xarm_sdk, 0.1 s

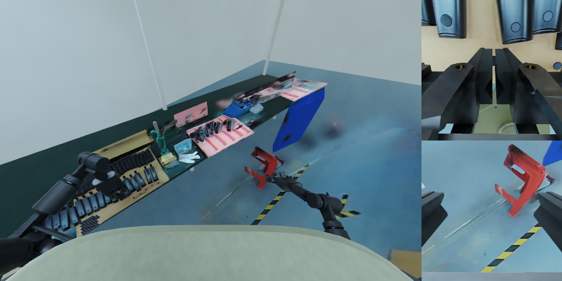R 608 -411 50, 76 1 -65, 2 -100 1, 78. L 473 506 47, 0 0 -100, 62 -78 0, 3. Base. Camera 116 -1 820, 73 0 -68, 0 -100 0
right.set_servo_cartesian([607.6, -410.9, 50.3, 178.9, -49.2, 2.2])
right.set_gripper_position(850)
left.set_servo_cartesian([472.6, 506.4, 47.3, -179.8, 0.1, 38.5])
left.set_gripper_position(28)
base.move(0.0, 0.0, 0.0)

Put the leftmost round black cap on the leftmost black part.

right.set_servo_cartesian([607.8, -410.9, 50.5, 179.0, -49.2, 2.2])
left.set_servo_cartesian([476.5, 502.4, 47.0, -179.9, 0.1, 38.5])
left.set_gripper_position(0)
